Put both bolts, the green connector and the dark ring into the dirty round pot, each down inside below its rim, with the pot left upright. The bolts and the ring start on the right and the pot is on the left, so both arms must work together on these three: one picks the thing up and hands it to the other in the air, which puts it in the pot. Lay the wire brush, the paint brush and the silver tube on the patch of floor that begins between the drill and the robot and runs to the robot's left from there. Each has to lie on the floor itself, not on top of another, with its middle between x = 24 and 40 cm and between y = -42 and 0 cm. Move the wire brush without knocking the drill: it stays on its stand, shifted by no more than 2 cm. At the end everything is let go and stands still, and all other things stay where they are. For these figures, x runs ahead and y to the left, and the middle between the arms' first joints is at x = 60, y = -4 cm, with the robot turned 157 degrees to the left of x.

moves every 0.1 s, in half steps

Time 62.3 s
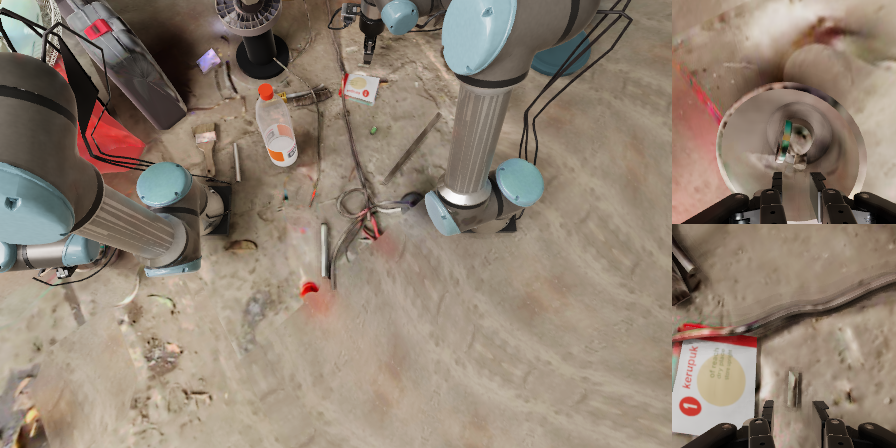C574 R529737452500600500513500599035 L323745297481596519522523405026

L502494499
hold
hold
hold
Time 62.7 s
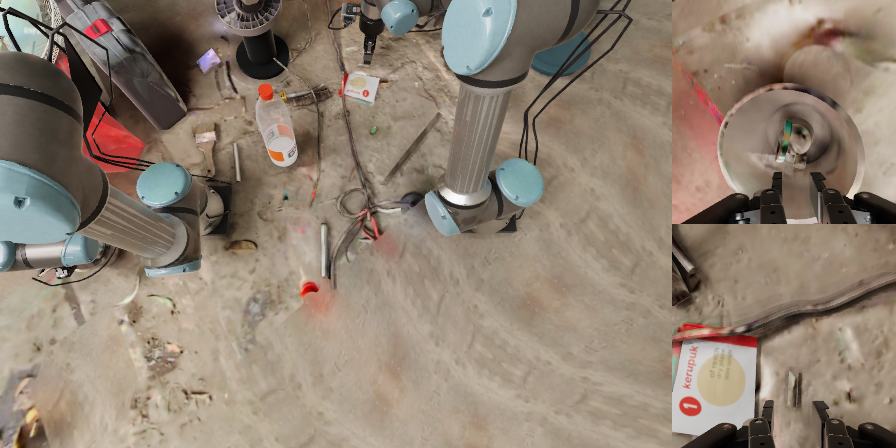C574 R529737452500600500513500599035 L323744297481596519522523405026

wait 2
L511448490
L522396481
L531346481498508496500
L539312483496514493500
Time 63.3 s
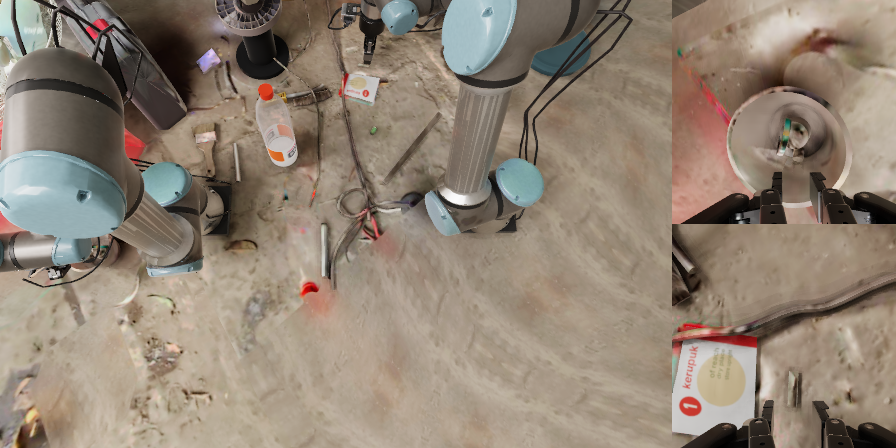C574 R529737452500600500513500599035 L325734296481596519521523405026

L543296506494530483500
L547288524492544475500
L552288548490556467500
L556288564489564463500
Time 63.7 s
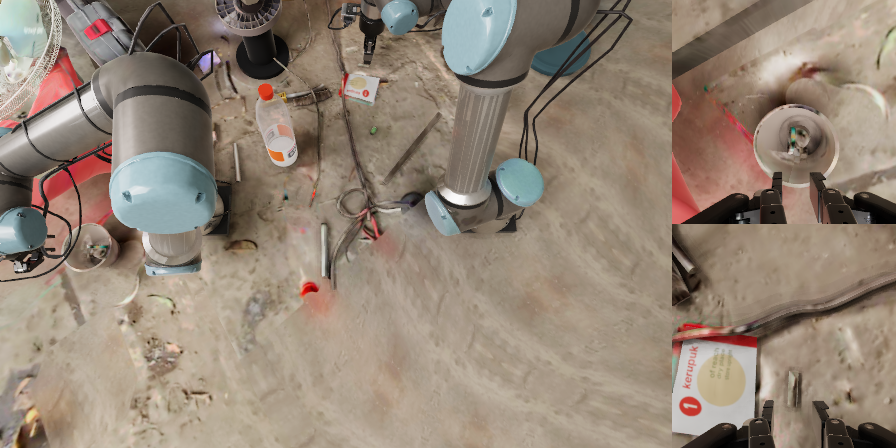C574 R529737452500600500513500599035 L330710298493598518508518402026

L571314595485564465500
L583338620482564467500
L596382647481556474500
L607420664477550480500
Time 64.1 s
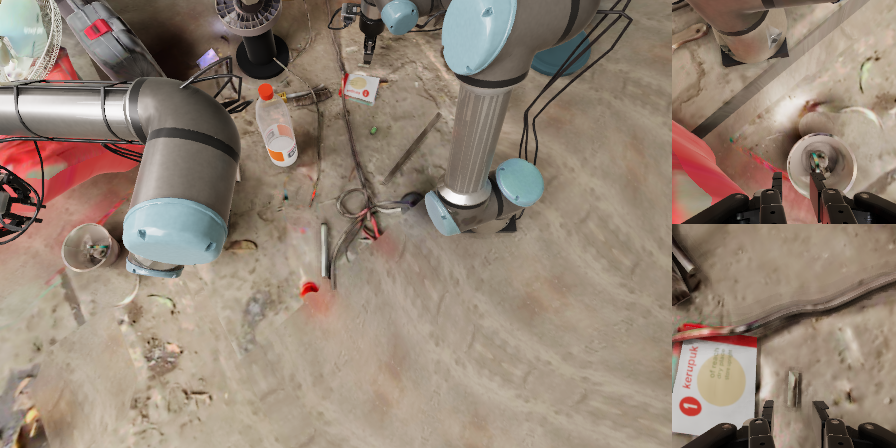C574 R529737452500600500513500599035 L338690312511599511484513402026

L612448675477544485500
L615466680476540487500
L617476681477538489500
L620482682478536491500
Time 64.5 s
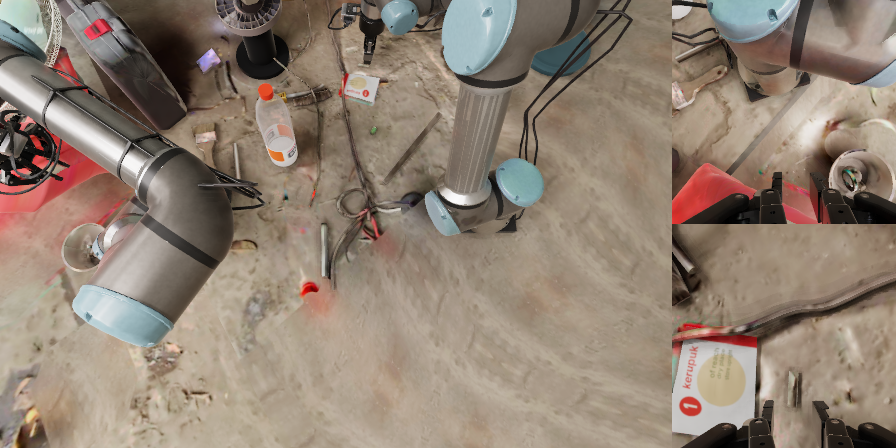C574 R529737452500600500513500599035 L351685334518598499468505405026

L633490676480536492500
L642494669484538494500
L659500656492538497500
L670506644497540499500
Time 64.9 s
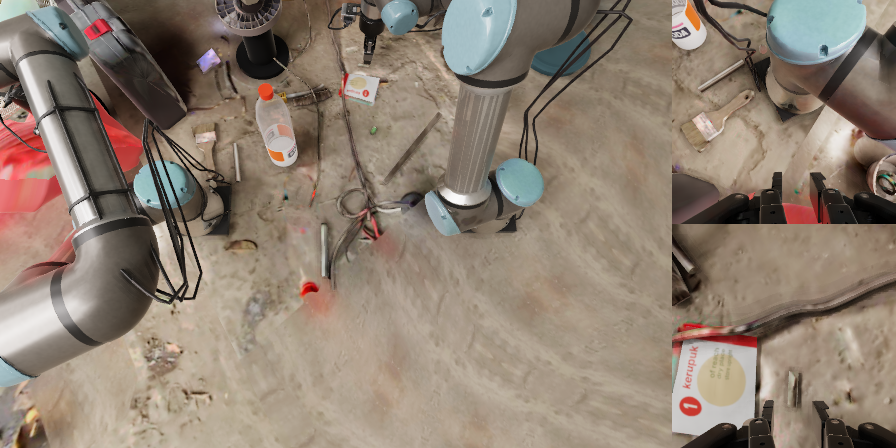C574 R529737452500600500513500599035 L368683356520597490454500411026

L680512632503540501500
L686514625505542502500
L692518615505544502508
L696522609505548502508
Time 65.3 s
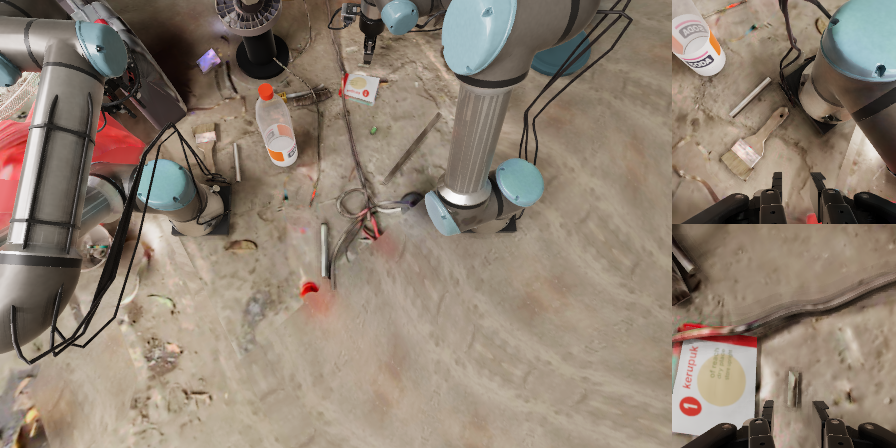C574 R529737452500600500513500599035 L389685372517598488439501421026

L700528600502552504508
L704532594500556504508
L706536589497560504500
L707538586495562504500
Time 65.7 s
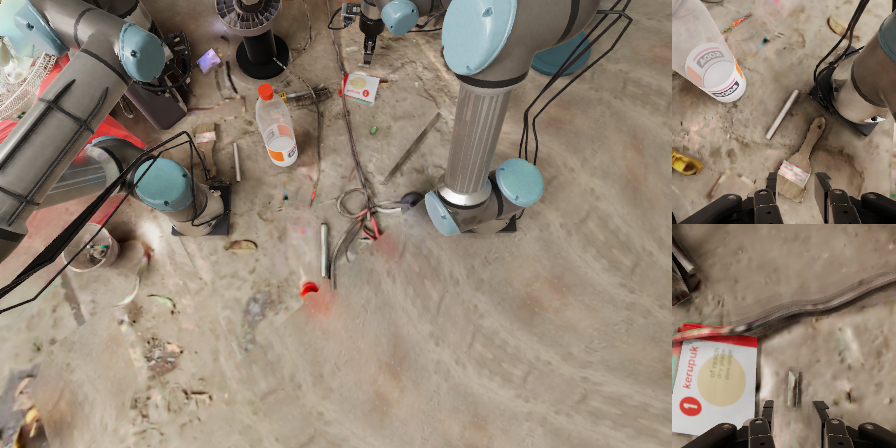C574 R529737452500600500513500599035 L413688384513598485422500437034

L709538582496562502500
L710540580496562502500
L713544572499564503500
L714544565499564503500
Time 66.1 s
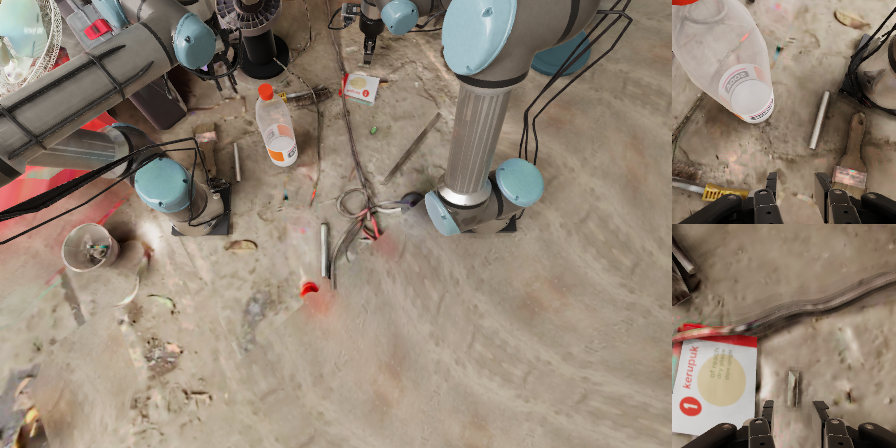C574 R529737452500600500513500599035 L438693394507598481409499459034

L717546552502564504500
L718548541505562502500
L720550526508562503500
L721552515512560501500
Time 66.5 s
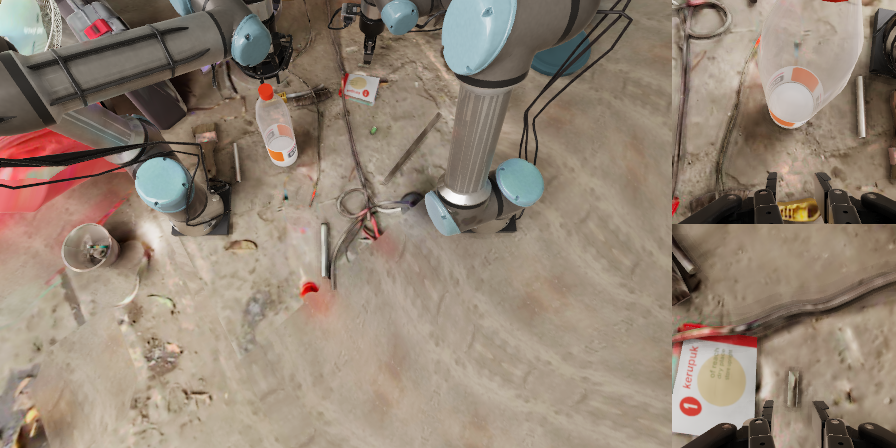C574 R529737452500600500513500599035 L464698400501598481401498484034

L721556501515560499500
L721558492519558497500
L720560481521558497500
L718562473523556493500
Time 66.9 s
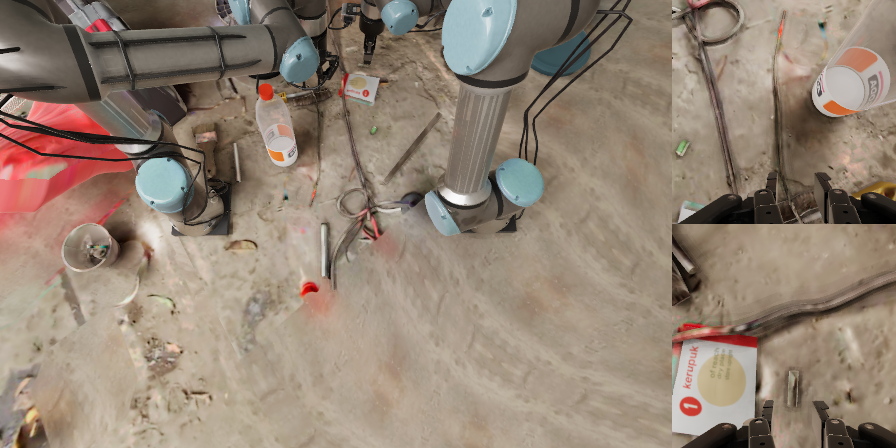C574 R529737452500600500513500599035 L490705400498599488400499509034

L718564467522556494500
L716564464519556493500
L708574465517552494500
L697582466513550496500
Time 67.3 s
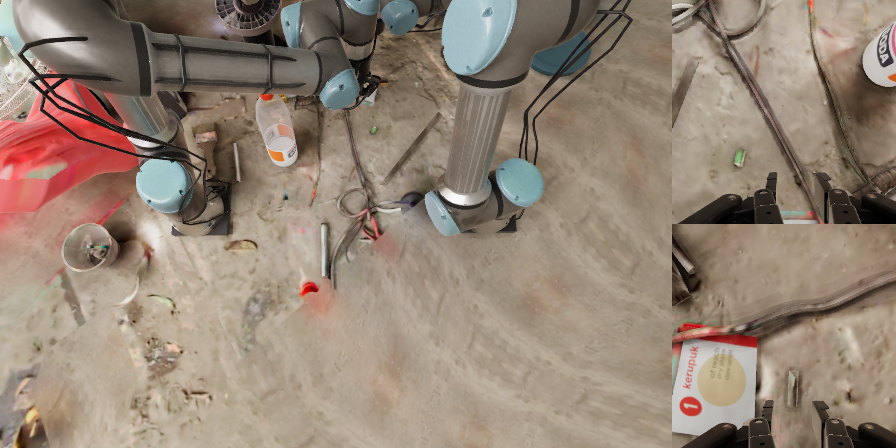C574 R529737452500600500513500599035 L516713396499600497405500531034

L651598473510538497500
L607612481506526499500
L564604489504516498500
L535592494502508499500
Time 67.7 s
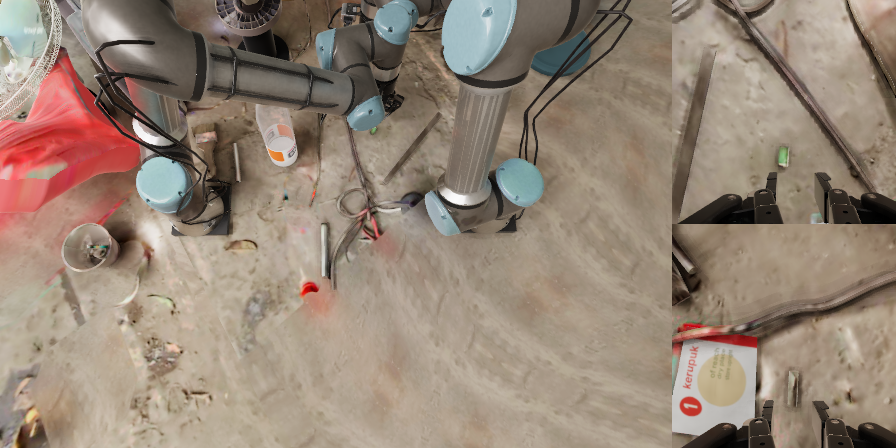C574 R529737452500600500513500599035 L531725394500600500410500543034

L518564496
L507542496
L503524496
L501512497
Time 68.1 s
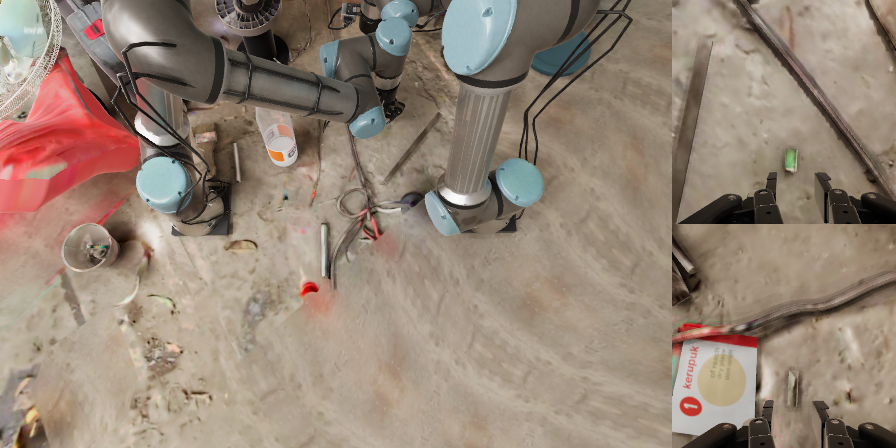C574 R529737452500600500513500599035 L532731393500600500410500544034

L499506498
hold
hold
hold
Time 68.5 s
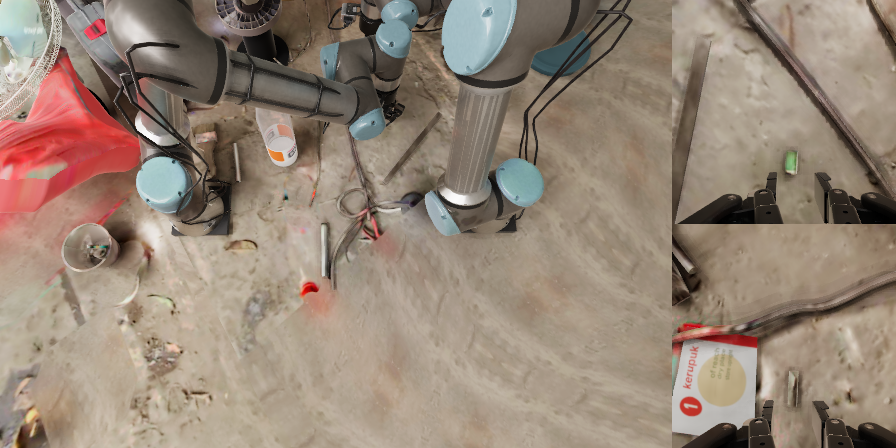C574 R529737452500600500513500599035 L532732393500600501410500544034

L500496500
L500496500
L500496500
L500496500
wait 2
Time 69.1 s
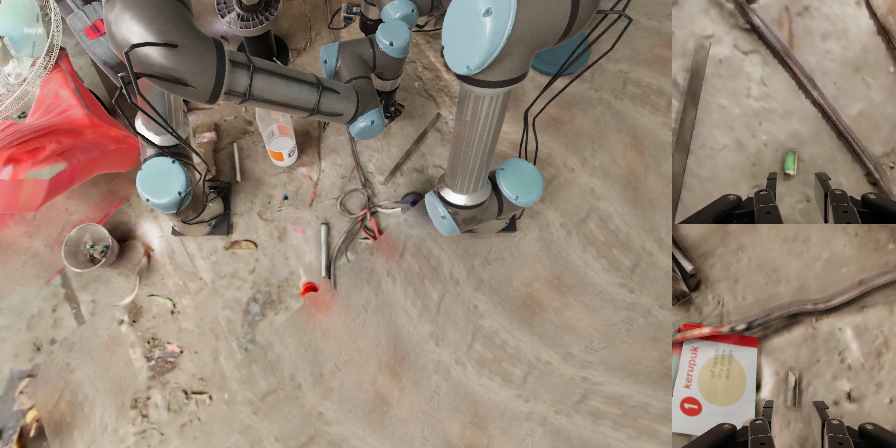C574 R529737452500600500513500599035 L532732393500600501410499544034

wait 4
L501526497500506500500
L501552493500512500500
L501576493500512500500
L498594492501510502500
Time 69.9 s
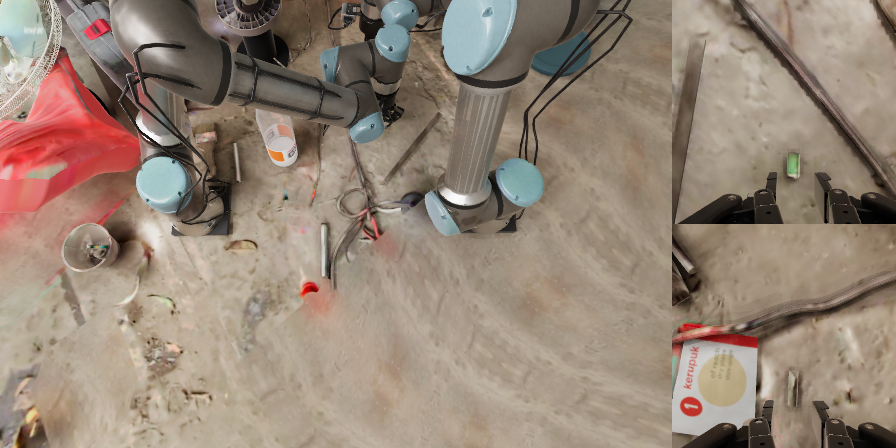C574 R529737452500600500513500599035 L533736393500600501412500547034

L497586495501506502500
L496576497
L497554499
L497536499
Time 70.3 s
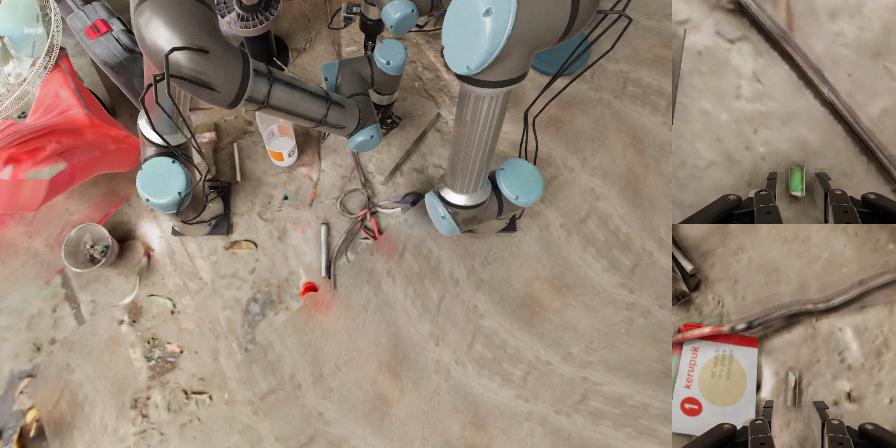C574 R529737452500600500513500599035 L533745392500600501413499548034

L497522499
L497512499
L497508499498500501465
L497504499498500501465
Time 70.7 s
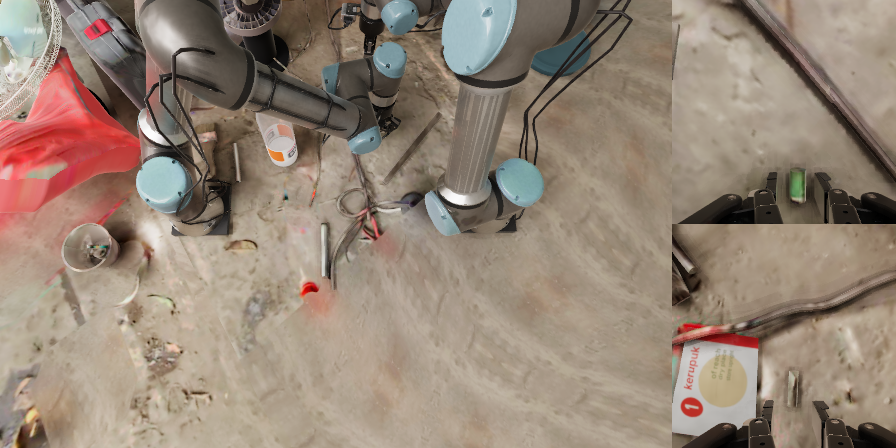C574 R529737452500600500513500599035 L533746392500600501413499549034

L497502499500500500465
hold
L498500501500500500480
L498500501500500500486
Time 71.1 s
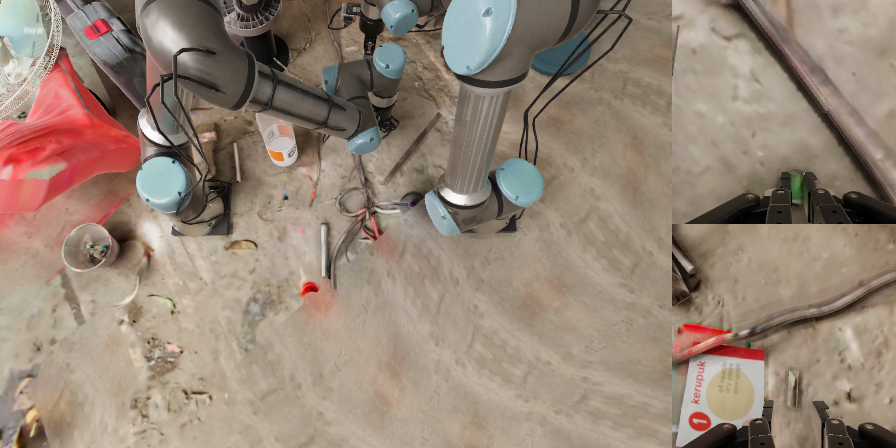C574 R529737452500600500513500599035 L533747392500600501413500549013

L498500501500500500486
L498500501500500500486
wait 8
L498466501
L496432502
